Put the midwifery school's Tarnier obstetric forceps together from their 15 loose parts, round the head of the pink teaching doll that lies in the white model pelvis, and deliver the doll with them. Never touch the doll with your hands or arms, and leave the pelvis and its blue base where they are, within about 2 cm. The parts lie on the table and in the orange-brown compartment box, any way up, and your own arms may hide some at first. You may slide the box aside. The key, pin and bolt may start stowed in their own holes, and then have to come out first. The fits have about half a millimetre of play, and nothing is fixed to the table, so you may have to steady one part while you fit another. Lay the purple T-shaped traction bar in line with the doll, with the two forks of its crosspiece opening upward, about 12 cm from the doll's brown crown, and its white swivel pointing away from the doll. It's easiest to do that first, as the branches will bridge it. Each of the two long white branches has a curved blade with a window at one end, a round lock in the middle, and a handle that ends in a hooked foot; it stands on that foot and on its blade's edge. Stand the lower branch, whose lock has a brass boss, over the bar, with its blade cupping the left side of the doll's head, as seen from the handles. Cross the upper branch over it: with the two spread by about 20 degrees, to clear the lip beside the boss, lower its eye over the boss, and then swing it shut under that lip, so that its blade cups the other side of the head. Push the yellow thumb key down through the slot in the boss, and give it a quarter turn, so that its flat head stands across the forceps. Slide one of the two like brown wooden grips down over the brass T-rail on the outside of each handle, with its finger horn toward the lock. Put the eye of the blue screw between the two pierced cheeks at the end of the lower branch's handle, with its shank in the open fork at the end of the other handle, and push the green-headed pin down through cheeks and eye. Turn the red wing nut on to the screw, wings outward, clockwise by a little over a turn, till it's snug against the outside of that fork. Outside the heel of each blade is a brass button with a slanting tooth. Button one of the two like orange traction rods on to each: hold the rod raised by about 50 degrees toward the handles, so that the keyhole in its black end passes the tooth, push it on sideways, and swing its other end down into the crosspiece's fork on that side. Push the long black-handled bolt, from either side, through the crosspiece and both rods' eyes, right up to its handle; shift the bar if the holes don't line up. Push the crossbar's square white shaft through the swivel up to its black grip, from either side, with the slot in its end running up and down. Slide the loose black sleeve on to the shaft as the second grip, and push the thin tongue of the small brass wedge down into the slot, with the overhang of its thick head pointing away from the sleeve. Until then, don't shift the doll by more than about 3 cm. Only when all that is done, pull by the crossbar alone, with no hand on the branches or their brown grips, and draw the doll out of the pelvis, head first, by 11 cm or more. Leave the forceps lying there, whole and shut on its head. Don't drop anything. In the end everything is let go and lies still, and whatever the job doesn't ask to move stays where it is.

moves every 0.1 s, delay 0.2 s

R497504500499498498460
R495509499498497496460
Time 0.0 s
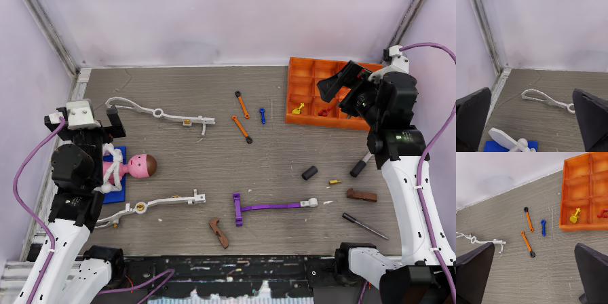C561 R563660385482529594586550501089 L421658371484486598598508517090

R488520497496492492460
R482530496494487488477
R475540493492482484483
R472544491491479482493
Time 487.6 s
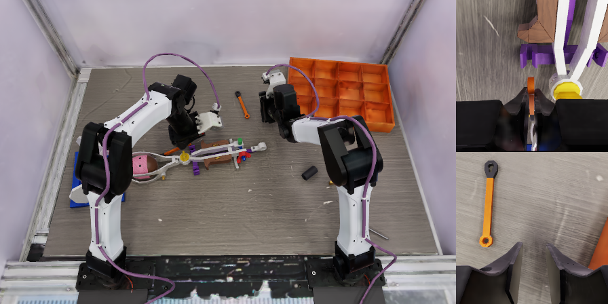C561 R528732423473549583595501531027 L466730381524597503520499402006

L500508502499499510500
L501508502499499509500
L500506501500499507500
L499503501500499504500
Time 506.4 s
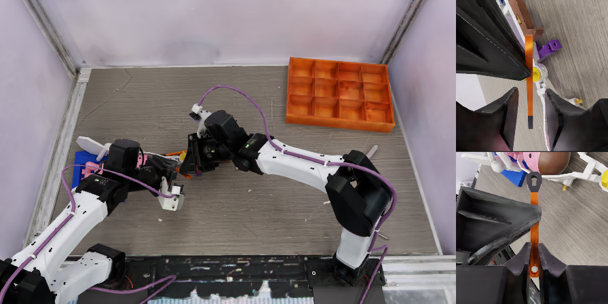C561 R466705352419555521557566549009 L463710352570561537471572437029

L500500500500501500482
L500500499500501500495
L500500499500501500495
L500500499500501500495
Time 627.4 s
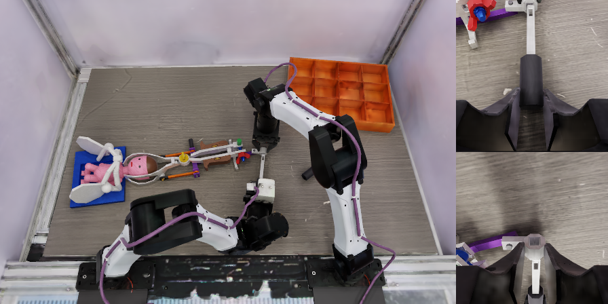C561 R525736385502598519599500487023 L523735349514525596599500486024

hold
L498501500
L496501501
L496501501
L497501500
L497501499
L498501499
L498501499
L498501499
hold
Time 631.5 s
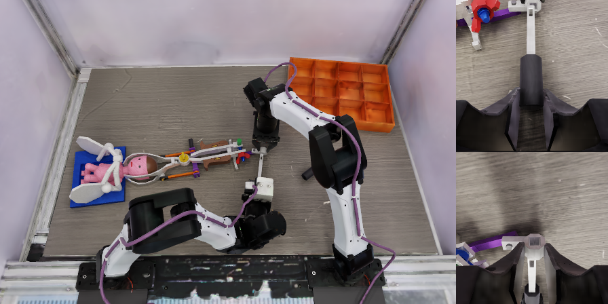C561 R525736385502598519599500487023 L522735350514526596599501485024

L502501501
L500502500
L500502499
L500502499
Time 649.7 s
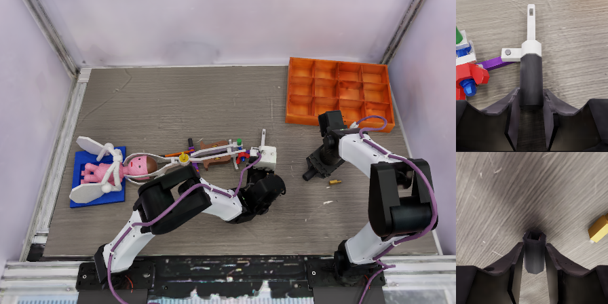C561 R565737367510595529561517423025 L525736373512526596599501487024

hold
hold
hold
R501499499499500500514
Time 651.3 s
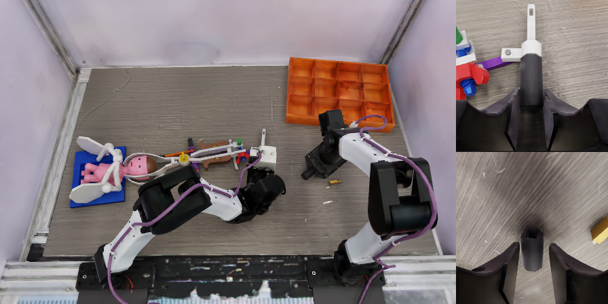C561 R565737367510595528562516423034 L525736373512526596599501487024

R499505497492499490500
R499505496492500490500
R501503495494501492500
R501501495496501494500
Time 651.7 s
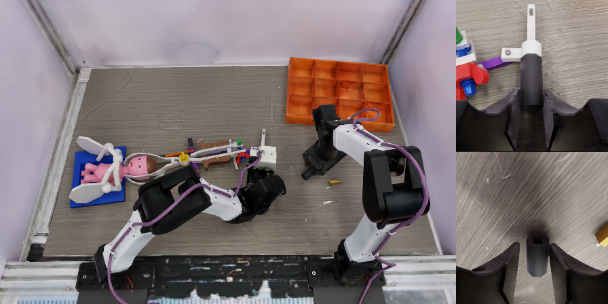C561 R564739369515597521564506424034 L525736373512526596599501487024

R502500495498502495500
R501500497499501496500
R501500498500501496500
R500500499500501497500
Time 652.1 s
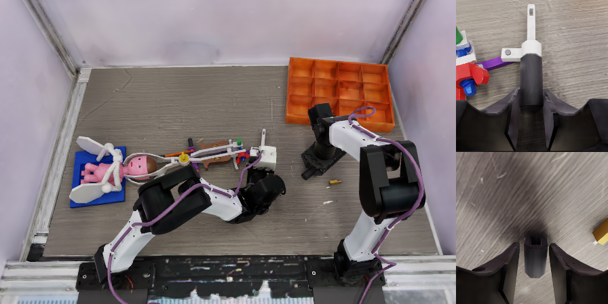C561 R565739368518597517564502423034 L525736373512526596599501487024

hold
hold
hold
hold
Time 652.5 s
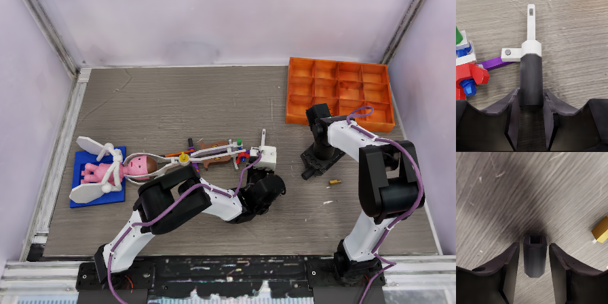C561 R565739368520596517564500423034 L525736373512526596599501487024

hold
hold
hold
R499500500500500500466
R499500500500500500466
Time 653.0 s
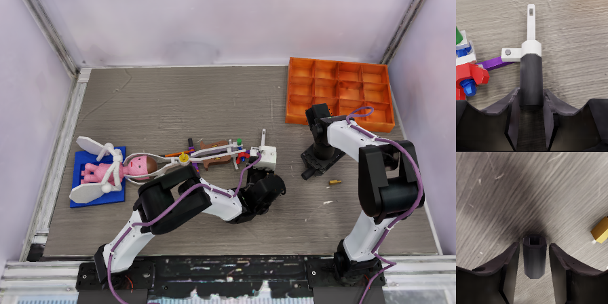C561 R565739368521596517563500422034 L525736373512526596599501487024

R500500500500500500478
R500500500500500500478
R500500500500500500478
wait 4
R500497500
R500494500
R499484503501499500490
R498476505
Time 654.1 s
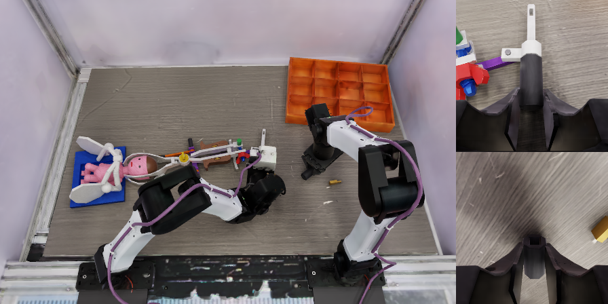C561 R565739368521596517563500423023 L525736373512526596599501487024

R493473517501495500490
R489473527500491500490
R485476534500488500490
R489488521497489500490
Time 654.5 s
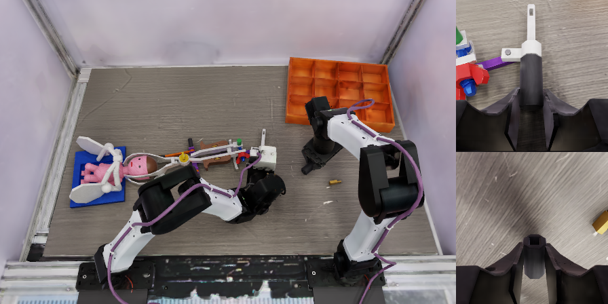C561 R563731374520596520565502424023 L525736373512526596599501487024

R489492517495488500490
R487490518495487500490
R482486528496485500490
R484489522498487501490
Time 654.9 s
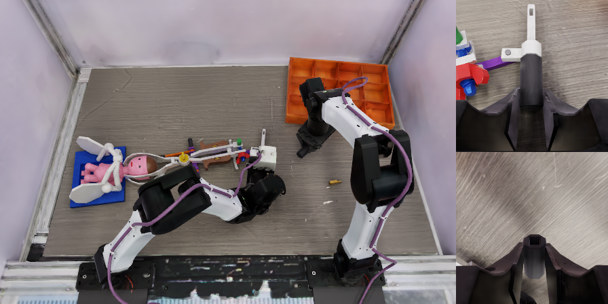C561 R559727384520596521571501430023 L525736373512526596599501487024

R482492519497485501490
R481495519496484501490
R479494526496483501490
R474498530497481501490
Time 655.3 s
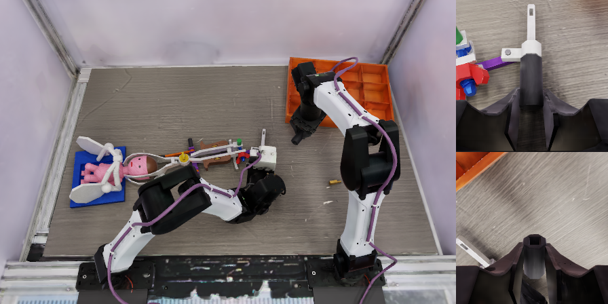C561 R554723394518596523579500438023 L525736373512526596599501487024

R473502528497479501490
R475504523496480501490
R474511522496479501490
R474516521497478500490
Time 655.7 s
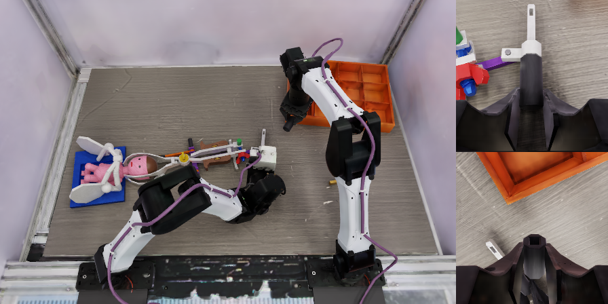C561 R546723406514595527587501452023 L525736373512526596599501487024

R474518520497478500490
R474521516497479500490
R476520512498480501490
R480518507498483501490
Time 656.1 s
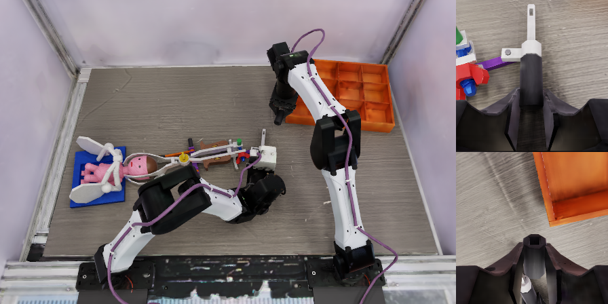C561 R539728415510595528595499468023 L525736373512526596599501487024

R484514505498485501490
R485510507500487502490
R489506505500490502490
R490506499499492502490
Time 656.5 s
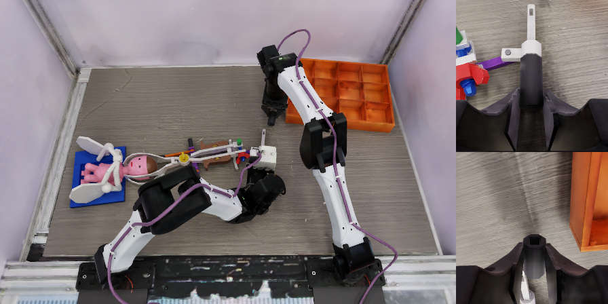C561 R534734417508596528598498479023 L525736373512526596599501487024

R490504498500494502490
R489504496500496503490
R488506495500496503490
R487500497502497503490
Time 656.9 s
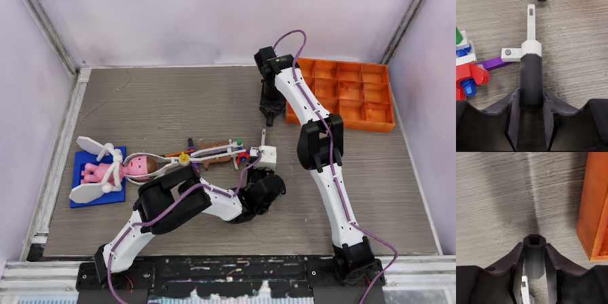C561 R533737417508596527599497484023 L525736373512526596599501487024

R487493500504497504490
R487493500503497504490
R488493501503497504490
R488493501502497504490
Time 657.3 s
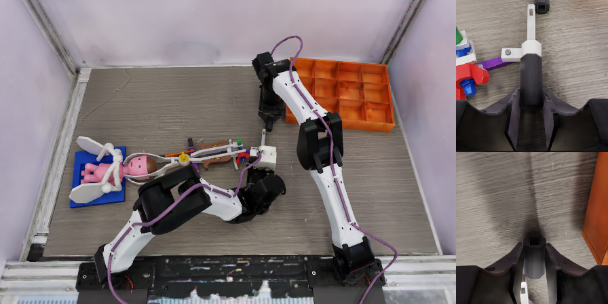C561 R532739415508596526599496485023 L525736373512526596599501487024

R490493501502497504490
R491493501502498504490
R492493502502498504490
R493493502502498504490
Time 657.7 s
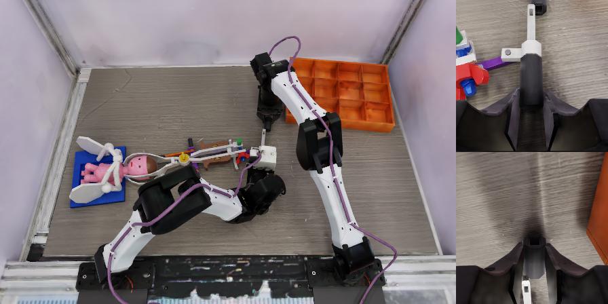C561 R531739415508596526599496486023 L525736373512526596599501487024

R494493502502498503490
R495493502502499503490
R497493502
R499494501
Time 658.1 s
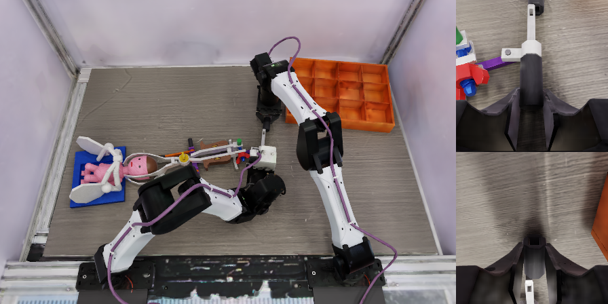C561 R530739415505596526599498486023 L525736373512526596599501487024

R502494501
R503495501
R503498500
R503500500
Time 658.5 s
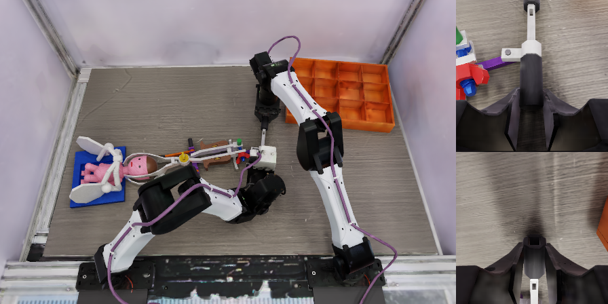C561 R528738415503596528599501487023 L525736373512526596599501487024

R503501500
R503500500
R503500500
R503500500
R503500500
R502500500
R502500501
R502500501
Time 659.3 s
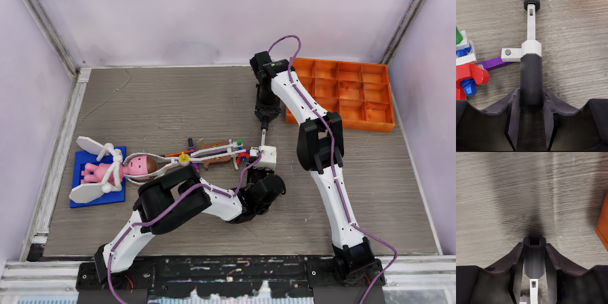C561 R528738415503596528599500487023 L525736373512526596599501487024

hold
hold
hold
R499501499500500500506
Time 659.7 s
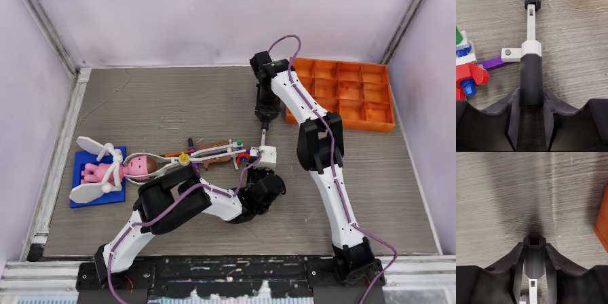C561 R529737415504596528599500487023 L525736373512526596599501487024

R499501498
R499501497
R499501495
R499502494
R497500495
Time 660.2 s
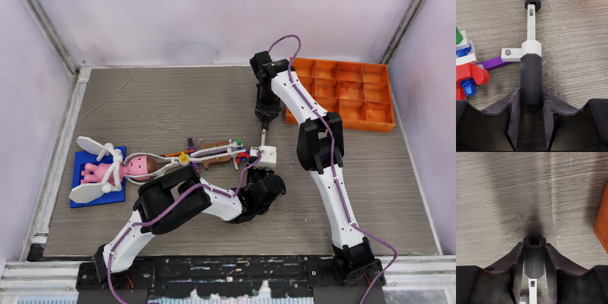C561 R529738415504596527599499487024 L525736373512526596599501487024

R497499495
R497500495
R497500495
R497500495
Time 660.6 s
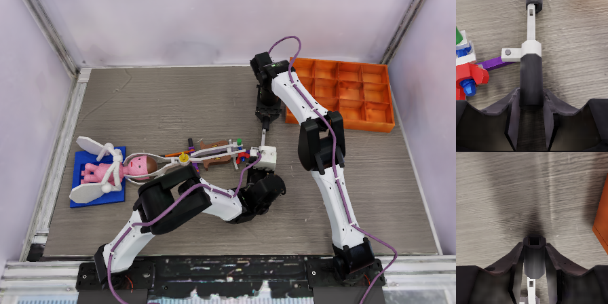C561 R529738415504596528599500487024 L525736373513526596599501487024

R497500495
R497501495
R497501496
R497501496
